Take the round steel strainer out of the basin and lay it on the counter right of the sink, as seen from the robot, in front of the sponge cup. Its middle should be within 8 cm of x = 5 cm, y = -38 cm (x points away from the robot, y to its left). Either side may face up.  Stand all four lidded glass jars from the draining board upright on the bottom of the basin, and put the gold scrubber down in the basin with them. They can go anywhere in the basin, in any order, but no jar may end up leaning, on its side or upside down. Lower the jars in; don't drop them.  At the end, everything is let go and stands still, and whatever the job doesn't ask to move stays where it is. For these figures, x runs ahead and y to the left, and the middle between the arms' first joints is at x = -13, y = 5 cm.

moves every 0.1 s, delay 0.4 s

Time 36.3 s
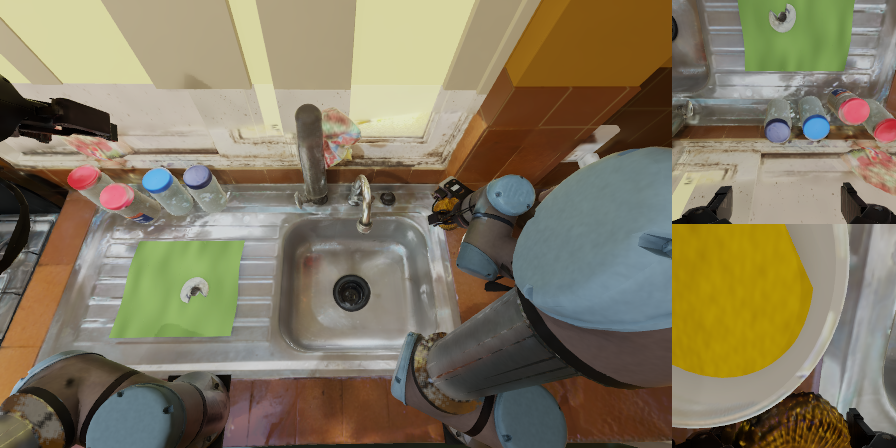C564 R584688344503595531400505493088 L411582325500587550400501499088

R500493499500500500486
R500487498
R496473495500501500490
R492460492500502500490
R477451486500508500490
R463445480500513501490
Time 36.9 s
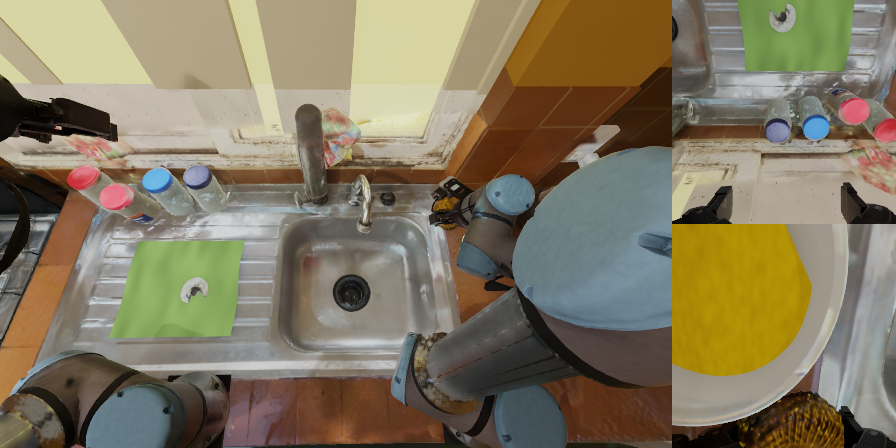C564 R584688344503595531400505493077 L411582325500587550400501499088

R450444475500518501490
R441445471500521501490
R436447469500523501490
R433448468500524501490
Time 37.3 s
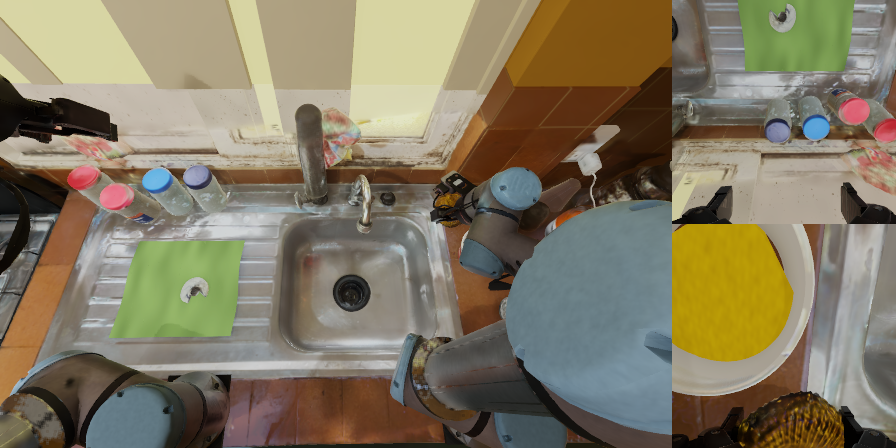C564 R582682343503595531400505495077 L411582325500587550400501499088

R439453471500522501490
R445458474500520501490
R461470481500514501490
R475480487500509500490
